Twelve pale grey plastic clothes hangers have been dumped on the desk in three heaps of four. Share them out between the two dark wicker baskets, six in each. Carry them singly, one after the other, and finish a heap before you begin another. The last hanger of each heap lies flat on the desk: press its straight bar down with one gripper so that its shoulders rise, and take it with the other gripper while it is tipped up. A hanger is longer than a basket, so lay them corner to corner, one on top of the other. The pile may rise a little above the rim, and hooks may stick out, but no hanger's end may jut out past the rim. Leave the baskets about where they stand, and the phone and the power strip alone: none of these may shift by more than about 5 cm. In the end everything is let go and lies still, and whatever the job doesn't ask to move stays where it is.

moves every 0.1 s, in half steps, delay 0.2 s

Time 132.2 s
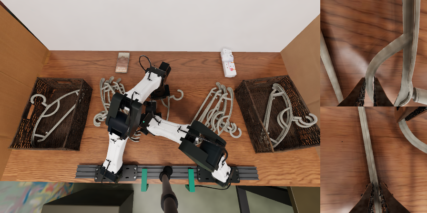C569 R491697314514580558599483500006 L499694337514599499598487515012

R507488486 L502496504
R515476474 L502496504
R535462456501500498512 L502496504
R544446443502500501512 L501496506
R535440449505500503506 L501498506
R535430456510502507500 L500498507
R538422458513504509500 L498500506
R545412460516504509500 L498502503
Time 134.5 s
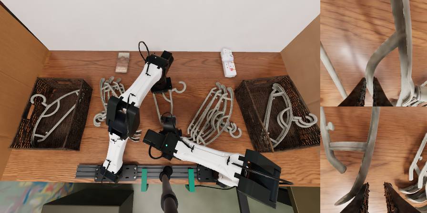C569 R513681288514583554598483501017 L500677337513599499598487515011

R499494504 L497468498
R498496503 L497476498
L497484498
L498486496
L498488496
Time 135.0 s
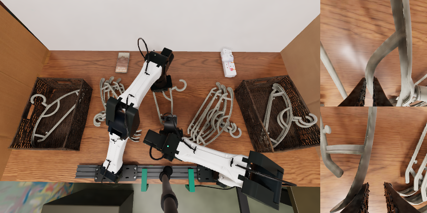C569 R514679289515580558598482499017 L500673338513599500598487515011

L498490496
L496490495
L498490496
L499490497
L501490498
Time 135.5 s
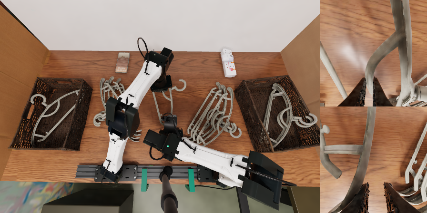C569 R514679289515580558598482499017 L499673337513599499598487515011

L500490500
L500492500
L500490500
L501492498
L503492499
L501492498
L501494498
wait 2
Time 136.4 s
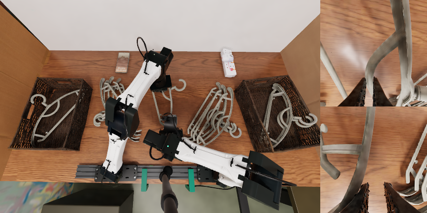C569 R513679289514580558599483499017 L499672337513599500598487515011

hold
hold
R516494501496504502514 L484500499500494500490
R533490506493508507514 L465496498500486500490
R558484508489512512507 L439494494499474502490
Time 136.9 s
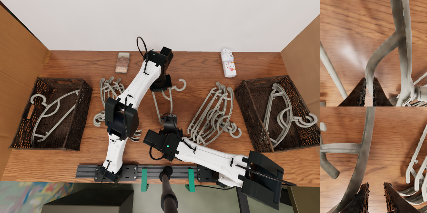C569 R513679289514581558599483499024 L499671337513599500598487514011

R581484510484518513500 L423496495499466504490
R568494503484512506500 L435504496498470506490
R570498500481512506500 L431508494499470509490
R579500499478512507500 L427510493499468509490
R582498498478514507500 L425508492499468509490
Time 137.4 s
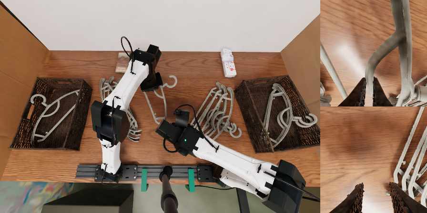C569 R523673292509585552599496489031 L487667337514599504594486530011

R577494497478512507500 L419504495500464510490
R578498496475514507500 L417504494500462510490
R571498496475512507500 L425506492499464509490
R569492499478512511500 L422506493499462509490
R568484503476512513500 L421508491499462509490
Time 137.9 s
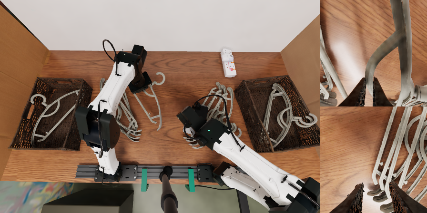C569 R539670294510590542597501475031 L474665336511599508587486547011

R559478507481510514500 L426508490499464509490
R556472510483510515500 L425506489502464508490
R562472509483512515500 L423506488502462508490
R556476510484510513500 L428508489500464507490
R557480513482510512500 L425508489498464506490
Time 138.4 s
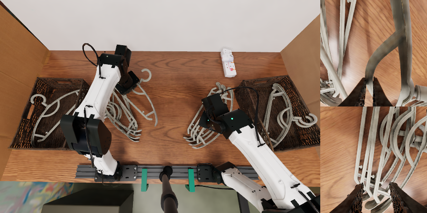C569 R556665295508596527591504458031 L459662334508599514573485567011

R562484512476512513500 L424508486498462506490
R560486512479512512500 L430510485498464506490
R556498514482510512500 L424506486499462504490
R556508514482510512500 L418504485501458503490
R539512510483506510500 L433510488499466504490
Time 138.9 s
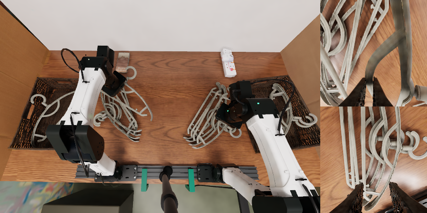C569 R569661297505598517585505447031 L446659333504598518557483580011

R517526507488500506500 L431508487498464503490
R501538506494496505500 L428508484499460502490
R501538503495498504500 L437510486499466502490
R500536490489500505500 L433506485500464500490
R500526490488500504500 L428504484500462500490
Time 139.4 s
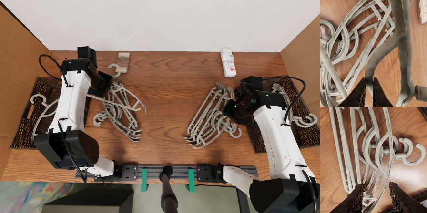C569 R575663300503599514582506443031 L431656331500597522534479592011

R500522493489500505500 L439510487498466499490
R500522493491500503500 L436506487499464497490
R500520493491500503500 L430502488502462497490
R500518493491500503500 L438504491502468497490
R501512496 L437496493505466496490
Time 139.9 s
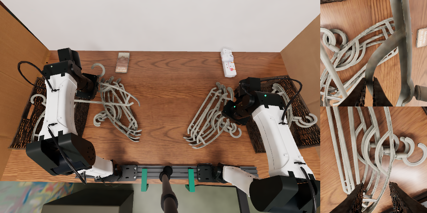C569 R575665300502599512582505443031 L420654328497597524515476596011

R501506496 L433490495506462495490
R498502496 L441492498505468496490
L434486501506466495490
L430490500506464492490
L440496500505468493490
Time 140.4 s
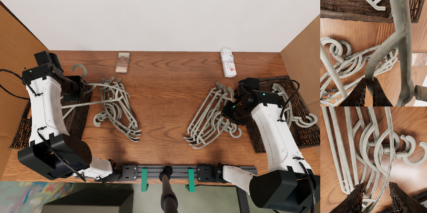C569 R575667299501600509582505443031 L406650325493596528491471595011

L437506500501466491490
L432510499499464487490
L437512503501470488490
L431514501499468487490
L428514502501464484490
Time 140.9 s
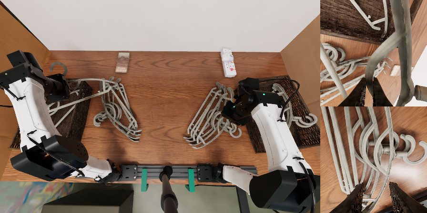C569 R575667299501600509582504443031 L392644323489594533468465588011

L436516504502468487490
L431516501500466486490
L427512503501466484490
L432516504501470484490
L428518502501468484490
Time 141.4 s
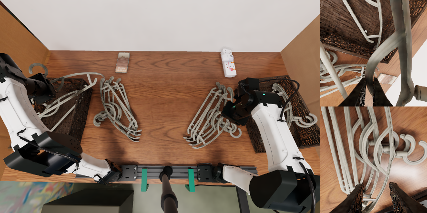C569 R575667299501600509582504443031 L379640322487593535449463578011

L427518503501466481490
L432520507503470482490
L433526505500472483490
L442530506500476483490
L444532507499478484490
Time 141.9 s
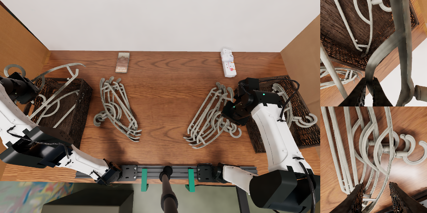C569 R575667299501600509582504443031 L366636320487592537432465565011

L452536506499480484490
L465538508496486488490
L475546507495492489490
L482552505492496490490
L483558503492496490490
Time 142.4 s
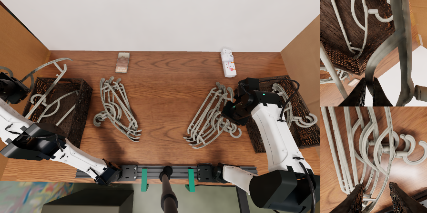C569 R575667299501600509582504443031 L360635320487592537425466557011

L482564502491496489490
L484568499489498488490
L487566498489498488490
L487564498491498489490
L489558502491498489490
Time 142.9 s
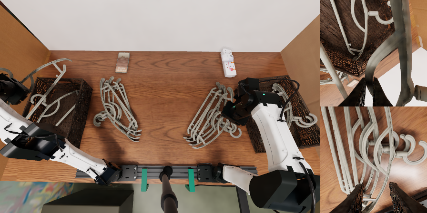C569 R575667299501600509582504443031 L358637320487592537424467556011

L492550502492500490490
L492544502494500491490
L492544502494500491490
L492544502491500492490
L493542503493500493490
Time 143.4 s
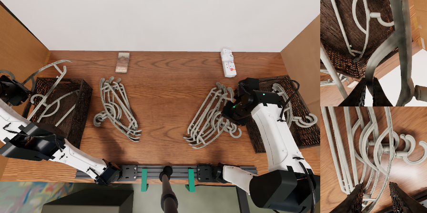C569 R575667299501600509582504443031 L358639319489593536423469556011

L493534503495500494490
L497516501
hold
hold
hold
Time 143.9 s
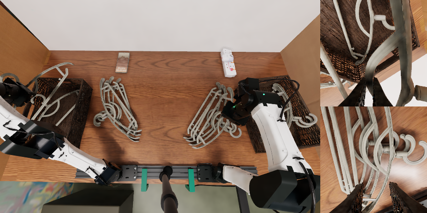C569 R575667299501600509582504443031 L357644320492594533422473557011

L491520496
L483540493
L481558485
L483552479498500499490
L487544476
L487536476
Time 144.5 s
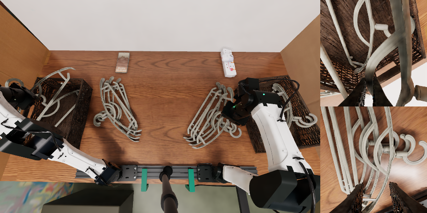C569 R575667299501600509582504443031 L353656319493595532421476556011

L490536476505502503490
L492526477505504506490
L496498485505504506490
L500492493502504508490
L499496497499502512490
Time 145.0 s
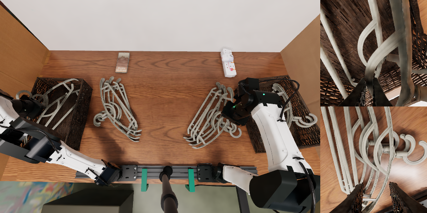C569 R575667299501600509582504443031 L349674314496595530420479557011

L499500497498502510490
L506498499495500511490
L507494505492500512490
L508494503491500513490
L506492502491498513490
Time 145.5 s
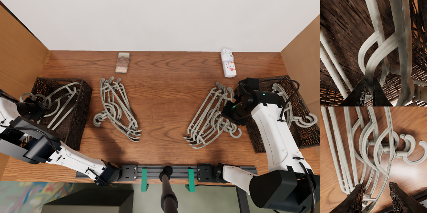C569 R575667299501600509582504443031 L348680314494596528422478558011

L504486501492498512490
L505484503493498510490
L505484503493496510490
L505490506493496510490
L505490506493496510490
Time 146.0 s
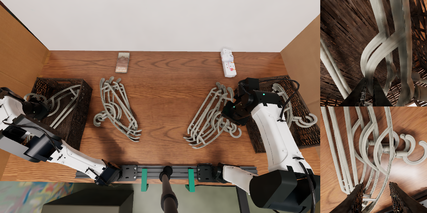C569 R575667299501600509582504443031 L349682314490597523423478560011

L504486505497498508490
L503484502498498506490
L502482501498498506490
L502482501498498506490
L503480502498498506490
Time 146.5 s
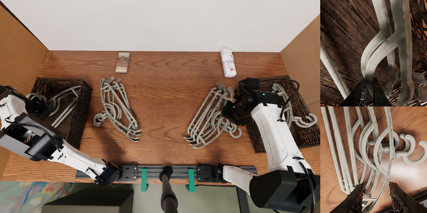C569 R575667299501600509582504443031 L349683315489597521424478561011

L502482504
L501480503
L499480502
L499482502
L500490500
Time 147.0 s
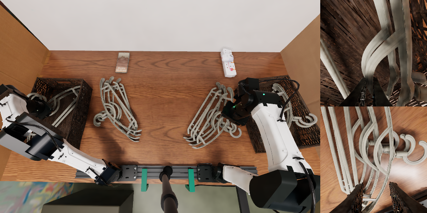C569 R575667299501600509582504443031 L350683315487597520424478561011

hold
hold
hold
L502502501501500498522
L502502501501500498522
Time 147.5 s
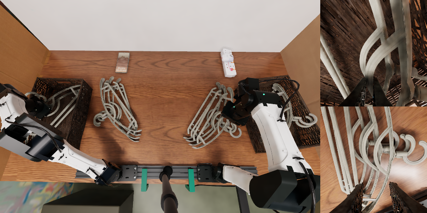C569 R575667299501600509582504443031 L349681315486597520424476560011

L502502501501500498516
hold
hold
hold
L504486498
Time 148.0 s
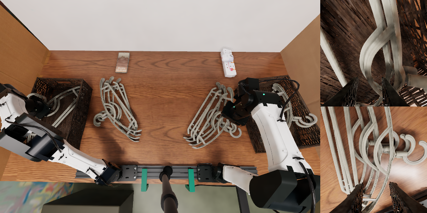C569 R575667299501600509582504443031 L349681315486597520424476560031

L505470493
L507438490
L500406493
L497392498505512511500
L499392502504524515500
L506422499500538514500
L511448498497548515500
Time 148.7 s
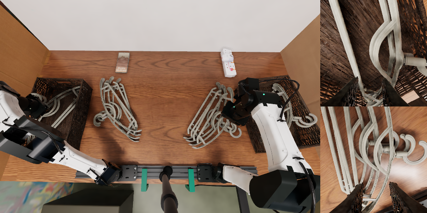C569 R575667299501600509582504443031 L354668312489598518425480563031

L515468496494554515500
L519474494493558514500
L526482491489560512500
L530490489488562511500
L528494488486562510500
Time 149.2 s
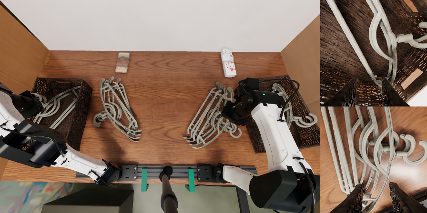C569 R575667299501600509582504443031 L358660310487597519447477582031

L529494486486562510500
L526492487486560513500
L526494487486560513500
L525494485486562513500
L526494484486562510500
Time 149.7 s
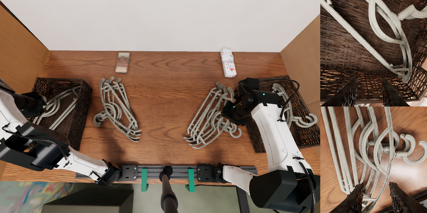C569 R575667299501600509582504443031 L364658308489598517480481596031

L526496484486562510500
L525496485486562510500
L525496485486562510500
L525496485487562508500
L525496485489562509500
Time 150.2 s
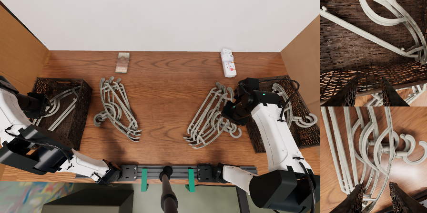C569 R575667299501600509582504443031 L370657306491598515516487598031

L525496485489562509500
L525496485489562509500
L525496485487562508500
L525498485488562506500
L525498485488562506500
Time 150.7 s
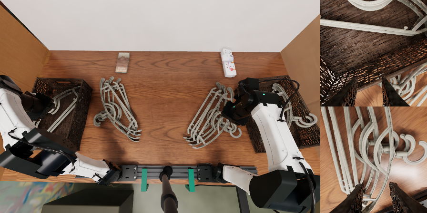C569 R575667299501600509582504443031 L375656304492599513546492588031

L525498485488562506500
L525496485490562508500
L526496487491562506500
L525496485489562505500
L526498487489562505500
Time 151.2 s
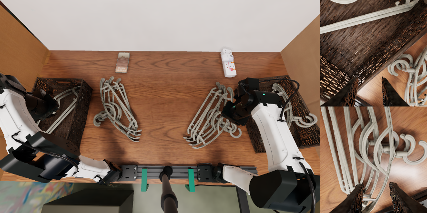C569 R575667299501600509582504443031 L382654301494599511577498564031

L525500488491562503500
L525498488491562503500
L524498487491562503500
L525498488491562503500
L526498487491562503500
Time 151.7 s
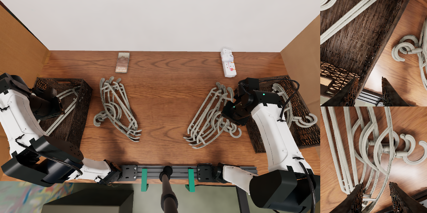C569 R575667299501600509582504443031 L387653299495599509593501537031

L526498487492562502500
L526498487492562502500
L525498488492562502500
L525498488493562500500
L525498488493562500500
